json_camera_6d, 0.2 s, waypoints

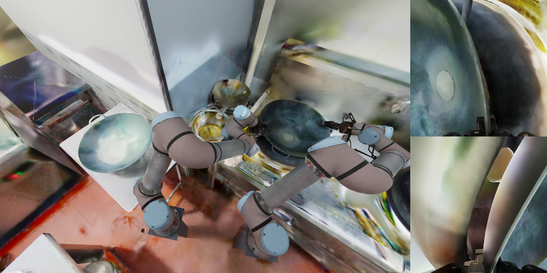R 769 -85 1096, -54 -24 80, -77 -23 -59, 13. L 374 -36 1067, 62 28 73, -76 42 49, 7. Camera 1027, 0 -56 -83
{"right": {"position": [0.769, -0.085, 1.096], "rotation": [-0.325, 0.944, 0.057, -0.773, -0.230, -0.591], "gripper": 0.013}, "left": {"position": [0.374, -0.036, 1.067], "rotation": [0.165, 0.863, -0.478, -0.764, 0.418, 0.491], "gripper": 0.007}}

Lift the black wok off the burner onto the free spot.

{"right": {"position": [0.768, -0.086, 1.091], "rotation": [-0.323, 0.945, 0.054, -0.771, -0.230, -0.594], "gripper": 0.013}, "left": {"position": [0.378, -0.036, 1.065], "rotation": [0.161, 0.864, -0.477, -0.760, 0.417, 0.499], "gripper": 0.000}}
